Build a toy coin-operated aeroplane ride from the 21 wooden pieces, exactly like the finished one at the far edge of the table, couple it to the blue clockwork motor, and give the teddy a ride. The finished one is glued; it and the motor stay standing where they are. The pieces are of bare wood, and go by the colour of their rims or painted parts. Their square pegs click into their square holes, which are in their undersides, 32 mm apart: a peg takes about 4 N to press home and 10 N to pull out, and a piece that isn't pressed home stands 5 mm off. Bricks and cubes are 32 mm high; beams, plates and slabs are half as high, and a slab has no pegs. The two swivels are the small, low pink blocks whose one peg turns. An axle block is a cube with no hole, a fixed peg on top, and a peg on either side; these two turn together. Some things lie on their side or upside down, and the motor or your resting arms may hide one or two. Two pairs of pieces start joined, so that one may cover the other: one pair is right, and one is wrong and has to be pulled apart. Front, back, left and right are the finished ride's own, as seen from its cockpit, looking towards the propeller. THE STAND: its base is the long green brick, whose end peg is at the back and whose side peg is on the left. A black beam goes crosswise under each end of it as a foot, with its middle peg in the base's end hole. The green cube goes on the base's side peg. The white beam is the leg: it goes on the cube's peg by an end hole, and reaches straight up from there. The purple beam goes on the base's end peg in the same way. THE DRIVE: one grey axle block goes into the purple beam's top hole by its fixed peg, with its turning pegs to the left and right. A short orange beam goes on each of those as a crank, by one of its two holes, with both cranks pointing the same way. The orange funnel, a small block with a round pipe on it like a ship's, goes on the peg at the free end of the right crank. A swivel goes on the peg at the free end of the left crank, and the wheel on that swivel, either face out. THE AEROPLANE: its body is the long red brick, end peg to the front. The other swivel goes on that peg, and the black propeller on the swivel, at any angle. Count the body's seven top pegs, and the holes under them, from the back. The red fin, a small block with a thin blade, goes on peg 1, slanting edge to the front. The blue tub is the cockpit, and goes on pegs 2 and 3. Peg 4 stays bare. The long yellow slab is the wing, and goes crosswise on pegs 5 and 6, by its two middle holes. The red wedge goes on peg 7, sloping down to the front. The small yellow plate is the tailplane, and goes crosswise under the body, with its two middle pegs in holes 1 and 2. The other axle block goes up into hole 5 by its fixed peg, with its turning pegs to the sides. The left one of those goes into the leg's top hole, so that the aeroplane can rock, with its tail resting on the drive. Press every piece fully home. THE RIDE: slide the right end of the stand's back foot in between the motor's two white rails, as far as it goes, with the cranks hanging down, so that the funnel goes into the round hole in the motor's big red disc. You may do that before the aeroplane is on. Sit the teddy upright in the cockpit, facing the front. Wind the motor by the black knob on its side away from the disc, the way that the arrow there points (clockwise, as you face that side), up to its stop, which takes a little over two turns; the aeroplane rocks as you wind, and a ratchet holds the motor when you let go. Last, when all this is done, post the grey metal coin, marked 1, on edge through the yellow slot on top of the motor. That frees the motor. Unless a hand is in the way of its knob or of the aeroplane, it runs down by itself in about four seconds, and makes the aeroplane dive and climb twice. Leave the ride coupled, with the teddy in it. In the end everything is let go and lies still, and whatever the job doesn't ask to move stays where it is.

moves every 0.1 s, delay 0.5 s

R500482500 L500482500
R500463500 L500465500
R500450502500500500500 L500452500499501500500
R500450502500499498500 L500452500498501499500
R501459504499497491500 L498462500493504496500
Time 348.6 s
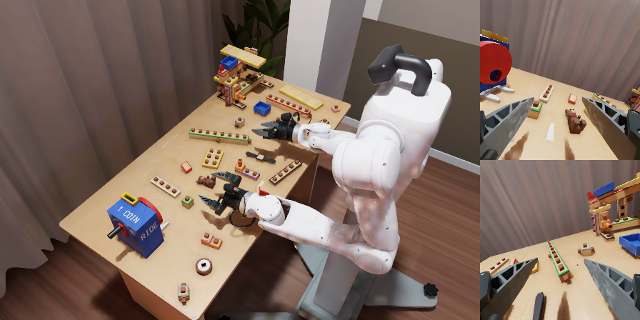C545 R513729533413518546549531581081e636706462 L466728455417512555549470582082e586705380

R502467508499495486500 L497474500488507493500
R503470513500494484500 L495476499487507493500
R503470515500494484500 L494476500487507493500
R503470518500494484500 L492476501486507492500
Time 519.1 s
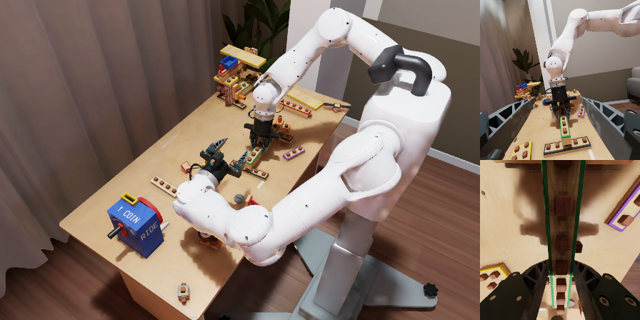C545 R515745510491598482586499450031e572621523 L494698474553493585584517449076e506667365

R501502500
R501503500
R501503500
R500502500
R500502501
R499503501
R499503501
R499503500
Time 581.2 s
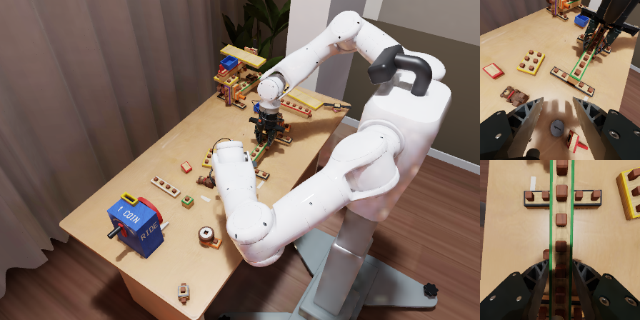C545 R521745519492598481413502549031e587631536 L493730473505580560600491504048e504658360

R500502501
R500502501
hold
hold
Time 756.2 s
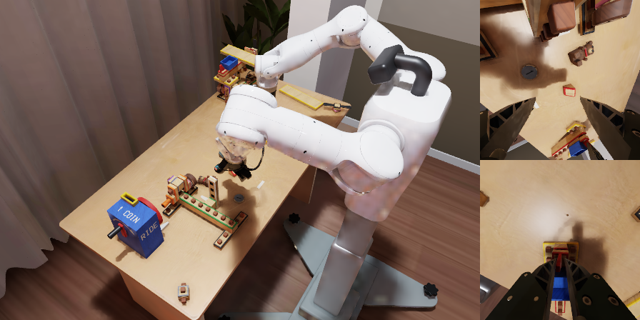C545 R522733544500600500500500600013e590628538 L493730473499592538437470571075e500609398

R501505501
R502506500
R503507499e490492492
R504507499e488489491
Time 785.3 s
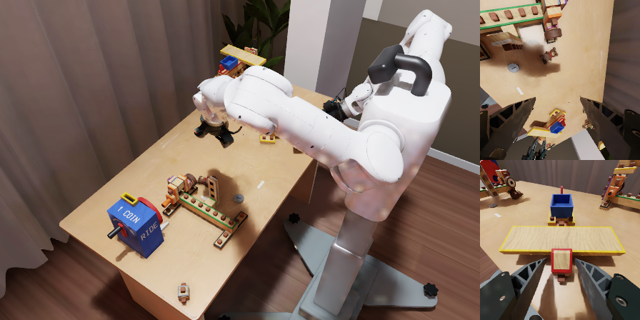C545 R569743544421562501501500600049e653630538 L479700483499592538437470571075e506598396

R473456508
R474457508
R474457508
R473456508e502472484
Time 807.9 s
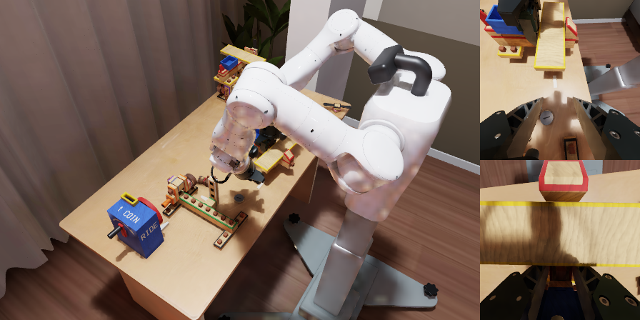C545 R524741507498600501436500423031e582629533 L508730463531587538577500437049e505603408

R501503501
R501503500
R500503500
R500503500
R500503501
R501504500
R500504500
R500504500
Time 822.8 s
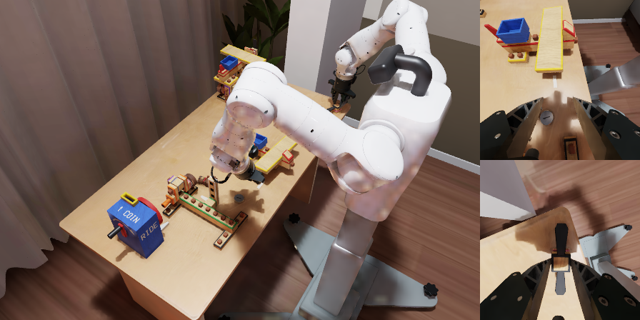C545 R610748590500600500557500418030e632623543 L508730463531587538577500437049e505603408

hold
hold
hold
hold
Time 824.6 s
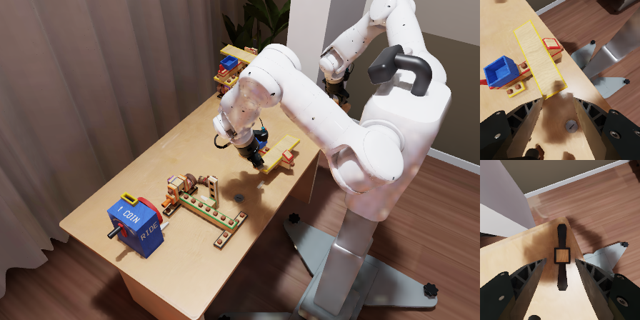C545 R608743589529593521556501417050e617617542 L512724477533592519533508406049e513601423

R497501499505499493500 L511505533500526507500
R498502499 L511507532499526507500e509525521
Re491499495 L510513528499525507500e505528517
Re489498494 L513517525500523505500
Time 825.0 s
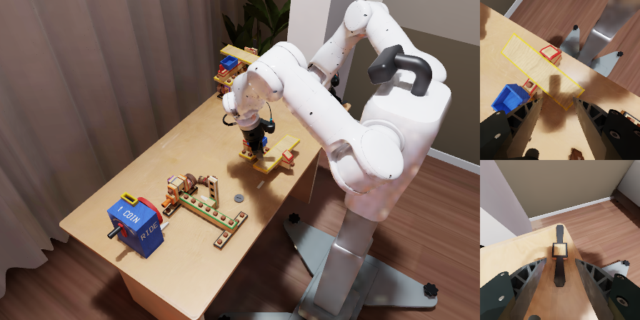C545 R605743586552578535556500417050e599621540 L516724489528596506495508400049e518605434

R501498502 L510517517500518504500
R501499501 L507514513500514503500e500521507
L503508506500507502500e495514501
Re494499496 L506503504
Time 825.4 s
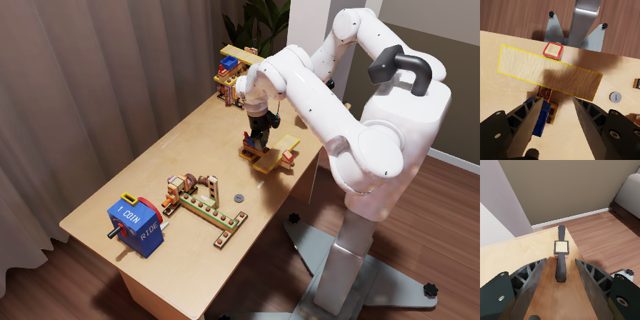C545 R604744585558571540557500418050e590625537 L519726501517599496457503410049e524613444

Re494499496 L502500501
hold
hold
hold
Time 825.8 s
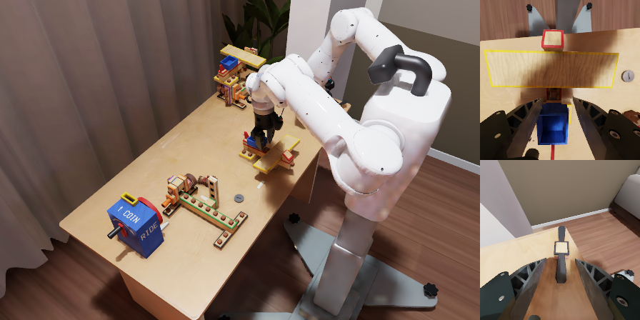C545 R604743586558571541557500418050e588625536 L521732507508599492436499423049e526621449

hold
hold
hold
hold
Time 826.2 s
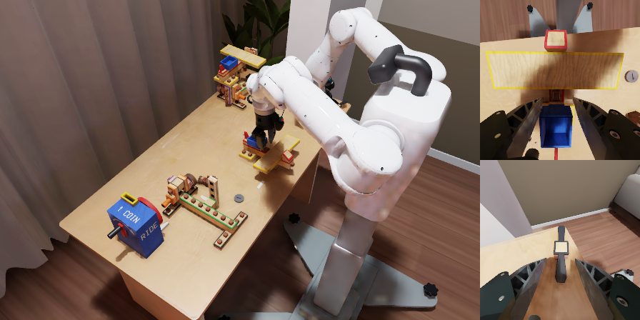C545 R604743586558571540557500418050e587625535 L522733508509599492436500423049e525622449

R506509504500501500500 L502510499
R511518507500503500500 L504520499
R514519508 L504524497
R513516507 L502521497e490520496
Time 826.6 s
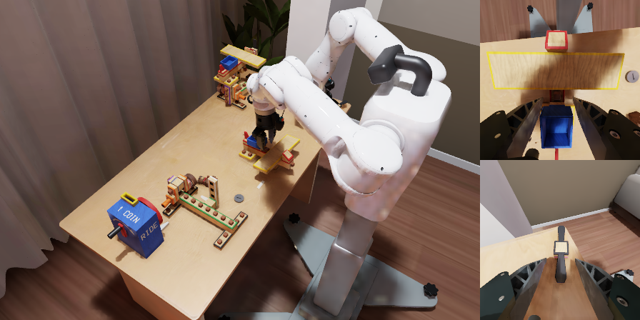C545 R604743586558571540557500418050e587626535 L522733508509599492436500423049e525623449

R509512506e497511499 L501516498e488518494
R507509505e495509498 L505512500
R504503505 L502507500
R501501503 L500503500
R499501501500500500460 L499501501501500500460e495504496
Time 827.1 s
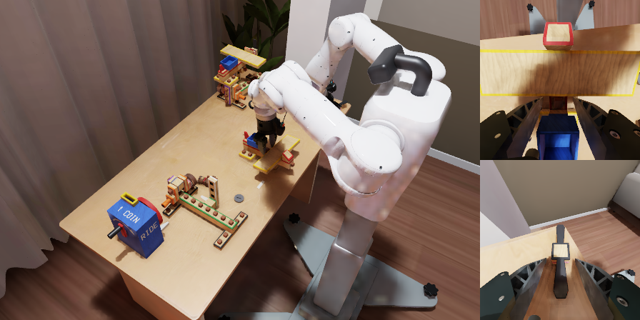C545 R608749588559570539555500417050e587630536 L523739507508599492436499423049e525627449

R500500501500500500460 L499501501501500500460e495504496
R500500500500500500464 L502501499500500499464
R500500500500500500470 L501501499500500500470
R500500501500500500470 L501501499500500500470
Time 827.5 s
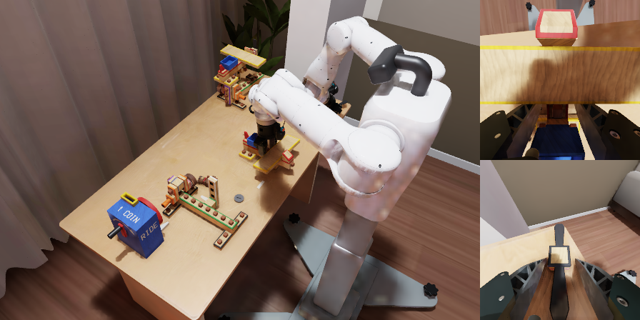C545 R610752589559571539555500417050e587634536 L524743507509599492436500423049e523632448

R500499501500500500470 L501501499500500500470
hold
hold
hold
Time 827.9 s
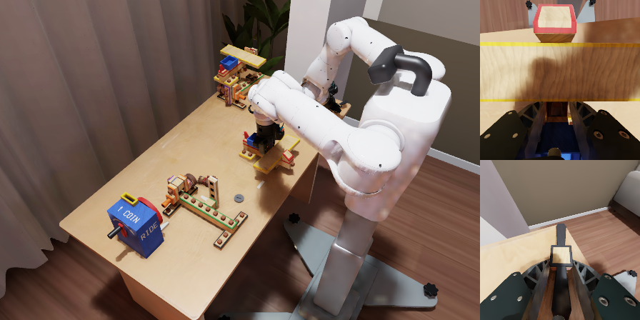C545 R610752590559571539555500417030e587634536 L523743507509599493436500423031e522632447

hold
R499489499 L499489500
R498478498 L498476500
R483474484497501507490 L486471500503491501490
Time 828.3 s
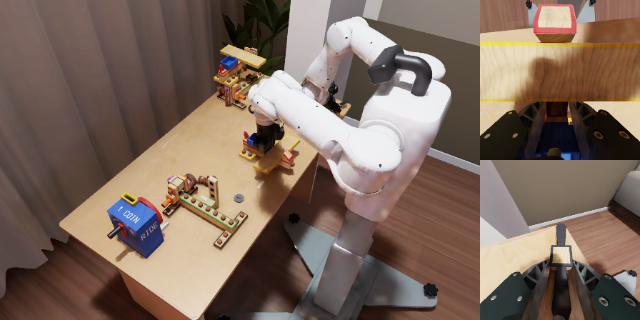C545 R610752590559571539555500417030e587633536 L523743507509599493436500423031e521632447

R470475470494501514490 L474472498505482502490e479480478
R458478459493501519490 L468477492504478502490e477483473
R454479454492501521490e521453494 L470478492505477501490
R452480452491500522490e522459493 L468479492505478502490
R453479454492500521490 L466479492505478502490
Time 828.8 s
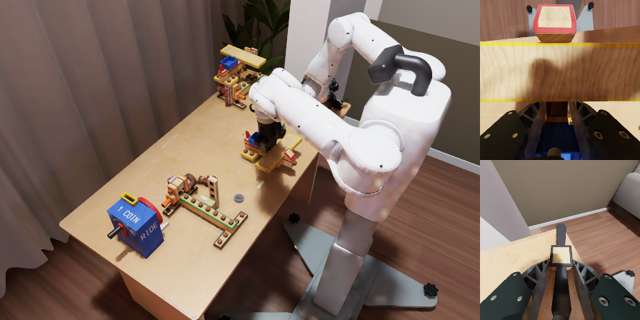C545 R610748589559571539555499417030e587630536 L525741506510599492436500423031e521630447

R452481452492501521490 L466480492504477502490
R451481451491501521490 L465480491504477502490
R452481451491500521490 L465481490504478502490
R453480452492500521490 L465481490505477502490e487492473
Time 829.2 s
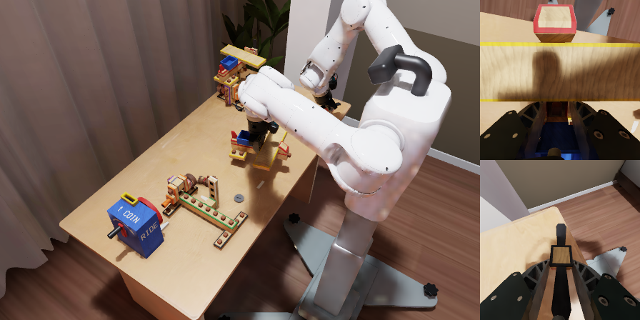C545 R596740574542586530553503416030e594612535 L515733503509600500461503408031e513623438

R454480451491501521490 L466481491505477502490e488494473
R453480451491501521490 L468480492505478502490
R453480451491500521490 L472481494504481502490
R454480451491500521490 L475483495504484502490
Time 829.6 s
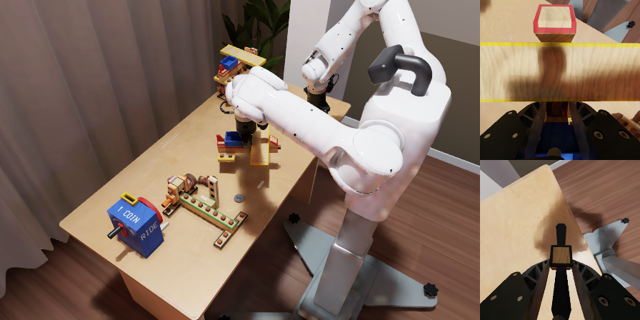C545 R576732553512598518551509414030e606600533 L501726498506599508496508400031e507618427

R455481451491501520490 L485488499503491501490
R456481450491500520490e501511506 L492492502502498501490
R458482450491500519490 L496495503
R460483452492500518490 L496495503
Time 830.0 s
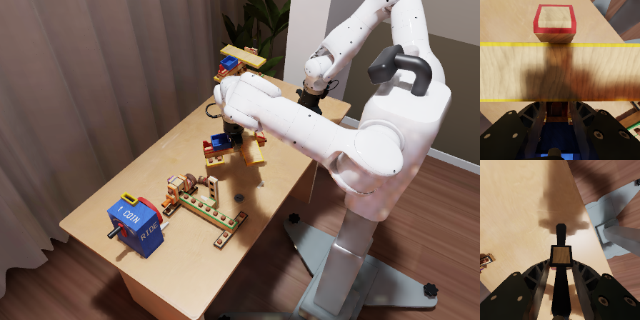C545 R557725534483598506546513412030e616599534 L489720493500599514527513405031e503615418

R466486459493500516490 L496495503
R474490465494500512490 L496495503
R481494474495500509490 L497496502
R485495479496499507490 L497497502
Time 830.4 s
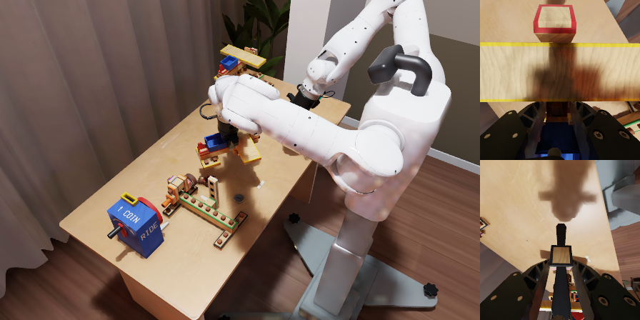C545 R538717515455589495541516410030e619603537 L485718492498599516536515408031e502614415

R493498489498500503490 L498498501
R498500496
R500500499
hold
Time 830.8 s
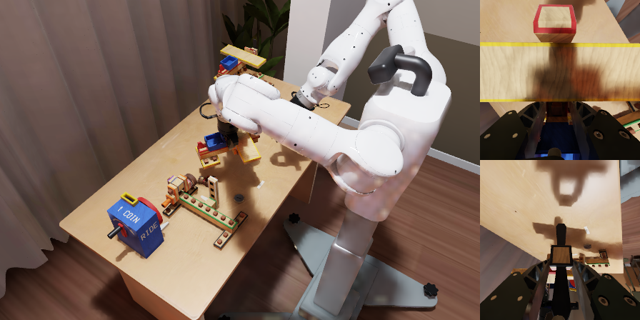C545 R524711500437576488537516408030e615607539 L485717492498599516536516408031e502614415

hold
R495504508
R490508517
R487511523
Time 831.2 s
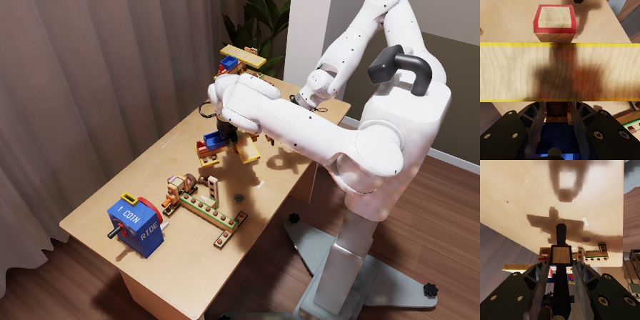C545 R521710496433573486536516408030e612609539 L484717492497599517536517408031e502614415

R488512524500499500490
R491508514
R494504505
R497502498
R498500499
hold
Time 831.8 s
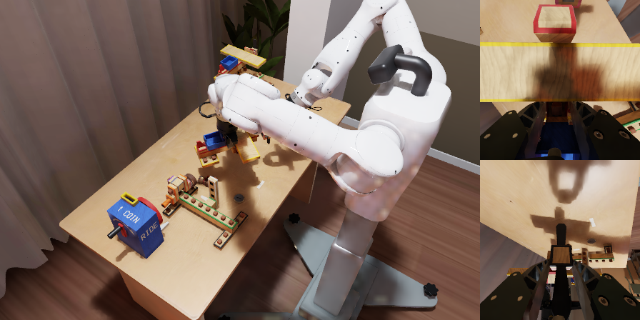C545 R517712502433573485537515408030e611610540 L484717492497599517536517408031e502614415

hold
R499500501
R498500502
R497500502
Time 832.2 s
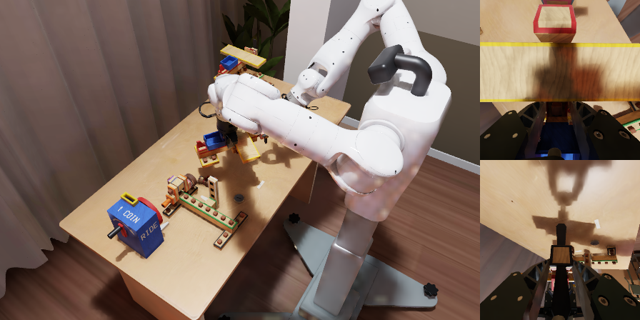C545 R516714504433573485538515409030e609611540 L484717492497599517536517408031e502614415

R498500500
R498500498
R498500498
R497500499
R497501499
R497500499
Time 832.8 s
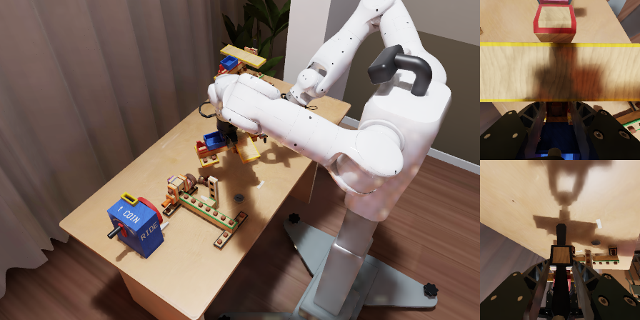C545 R515714505433573485537516409030e609611540 L484717492497599517536517408031e502614415

R497500499
R498500500
hold
hold
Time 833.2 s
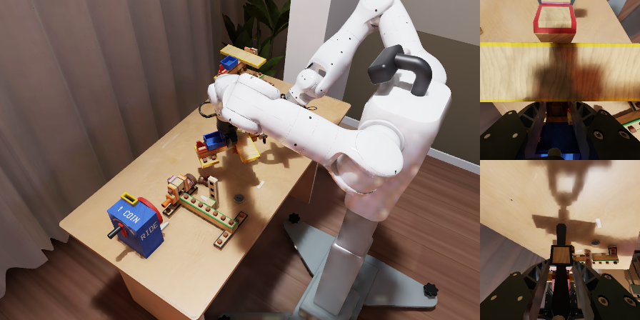C545 R514714504433573485537515409030e608611539 L484717492497599517536517408031e502614415

hold
R498500500
R496500499
R495500499
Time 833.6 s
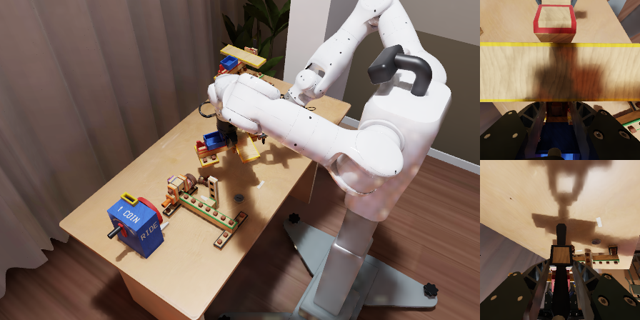C545 R513715504433573485537515409030e607612539 L484716493497598517536517408031e502614415

R494499499
R494499498
R494499498
R496499499
R497498500
R498498500 L502500501
R498498500 L502500501
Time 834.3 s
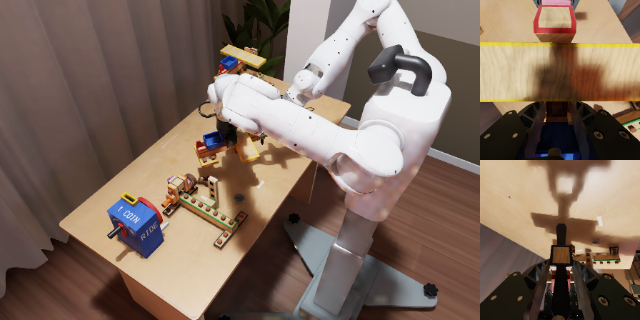C545 R512715503434573485537515409030e606612539 L484716492497598517536517408031e502614415

R498498500 L502500501
R498498500 L502500501
R498498500 L502500501
R498498500
R498498500
R498498500
R498498500
R498498500
R498498500
R497499500
R495499500
R495499499 L502500501
R495498499 L503500501
R496497499 L503500501
R497497499 L503500501
R499497500 L503500501
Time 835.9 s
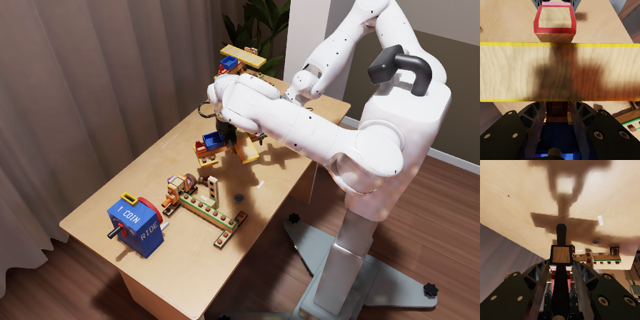C545 R511715503434574485538515409030e604612539 L483717492496599517537517409031e502614415

R501497500 L503500501
R501497500 L503500501
R501497500 L503500501
R500498500500500500520 L502500500
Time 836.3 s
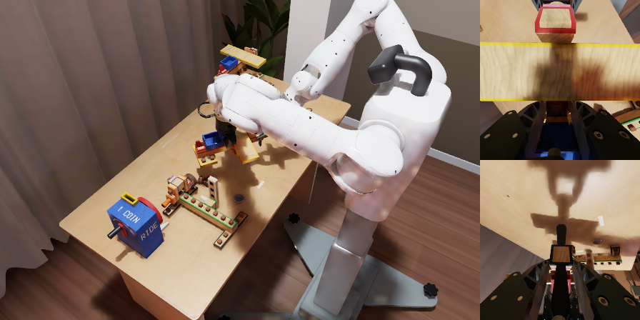C545 R511716503434574485537515408030e604612539 L483717492496599517537517409031e502614415

R499498500500500500520
R499498500500500500517
L494500499
L495500499
L496500498
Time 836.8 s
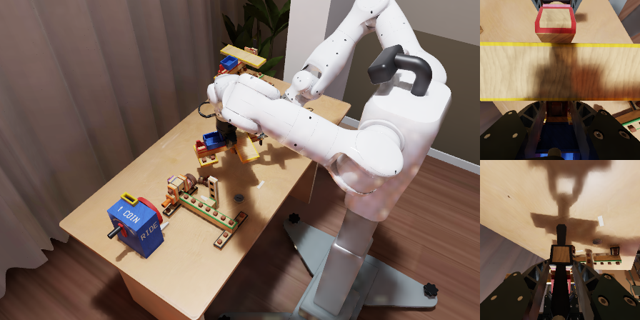C545 R511715503434574485537515408031e604612539 L483716492497598517537517409031e502614415

L498501498
R506495501 L498501499
R511489502
R518480504
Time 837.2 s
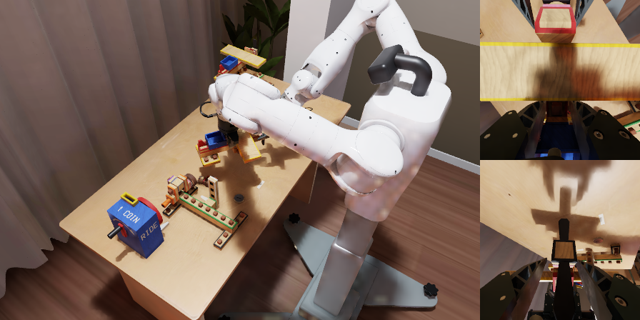C545 R510714503434573485537515408048e604612539 L485716493498598517536517408031e502614415

R522475506
R514482504
R504492502
hold
